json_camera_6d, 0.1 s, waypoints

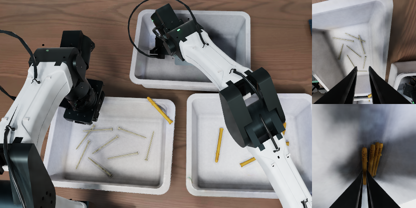R 110 -168 985, 30 -14 94, 2 -99 -15, 7. L -152 24 815, 9 40 91, 22 -90 37, 25. Camera 873, -10 -38 -92
{"right": {"position": [0.110, -0.168, 0.985], "rotation": [-0.955, -0.068, 0.290, 0.023, -0.988, -0.154], "gripper": 0.007}, "left": {"position": [-0.152, 0.024, 0.815], "rotation": [-0.971, -0.164, 0.172, 0.218, -0.903, 0.371], "gripper": 0.025}}

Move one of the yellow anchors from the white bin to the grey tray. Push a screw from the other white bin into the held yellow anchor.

{"right": {"position": [0.113, -0.175, 0.987], "rotation": [-0.953, -0.074, 0.293, 0.030, -0.988, -0.151], "gripper": 0.002}, "left": {"position": [-0.152, 0.024, 0.815], "rotation": [-0.968, -0.173, 0.182, 0.230, -0.899, 0.373], "gripper": 0.025}}
